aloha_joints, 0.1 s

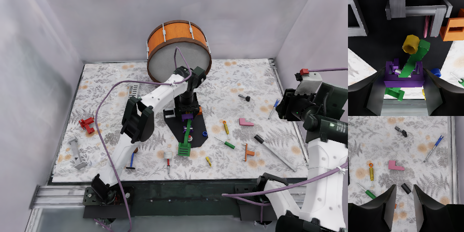R joints -20 51 61 -46 -17 -12, 256 -355 261, 82 1 -57, 1 -100 0, 25. L joints -42 143 135 -79 -1 -48, 341 -23 62, 5 -2 -100, 10 -99 3, 52. Camera -126 23 853, 51 2 -86, 0 -100 -2
[-0.725, 2.495, 2.350, -1.374, -0.018, -0.835, 0.59, -0.355, 0.896, 1.058, -0.805, -0.302, -0.207, 0.28]

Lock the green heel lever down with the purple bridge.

[-0.726, 2.529, 2.316, -1.362, -0.003, -0.861, 0.13, -0.355, 0.896, 1.058, -0.805, -0.302, -0.207, 0.28]
